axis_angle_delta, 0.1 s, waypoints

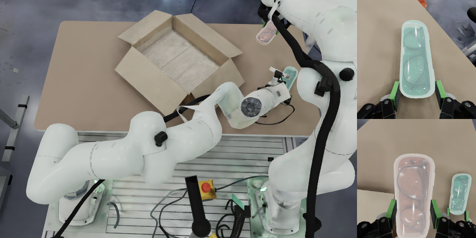R 626 -353 171, 0 0 -100, -57 -82 0, 58. L 406 -411 21, 58 -53 -62, -49 -83 26, 60. Camera -266 0 1111, 44 2 -90, 4 -100 0

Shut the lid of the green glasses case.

right position: -0.1 0.0 -0.1; rotation: 0.83 0.44 0.34 0.1; gripper: 4.5
left position: 0.2 0.6 0.0; rotation: -0.81 0.58 0.01 3.2; gripper: 5.0
